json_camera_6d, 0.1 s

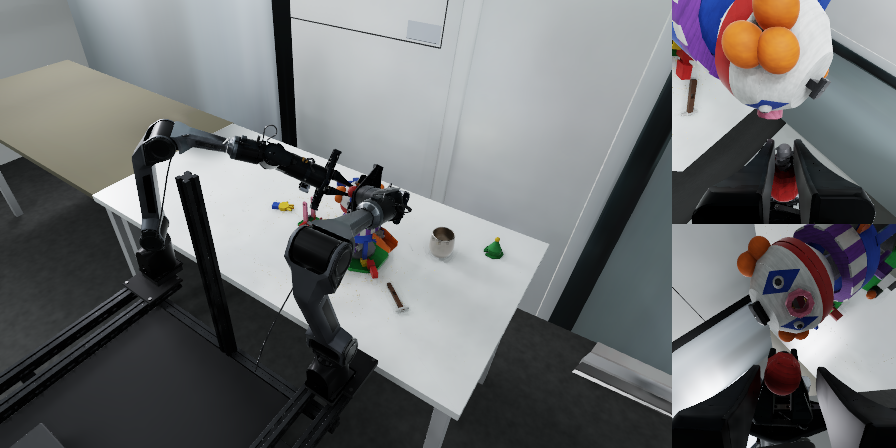R 51 -74 1142, -29 -14 95, -39 92 2, 46. L 35 -88 1181, 88 36 30, 39 -92 -3, 15. Camera 948, 1 -77 -63
{"right": {"position": [0.051, -0.074, 1.142], "rotation": [0.874, 0.365, 0.320, -0.391, 0.920, 0.019], "gripper": 0.046}, "left": {"position": [0.035, -0.088, 1.181], "rotation": [-0.264, -0.139, 0.954, 0.386, -0.922, -0.027], "gripper": 0.015}}

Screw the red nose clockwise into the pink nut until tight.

{"right": {"position": [0.051, -0.079, 1.148], "rotation": [0.879, 0.356, 0.317, -0.386, 0.922, 0.035], "gripper": 0.046}, "left": {"position": [0.035, -0.087, 1.181], "rotation": [-0.265, -0.138, 0.954, 0.388, -0.921, -0.025], "gripper": 0.000}}
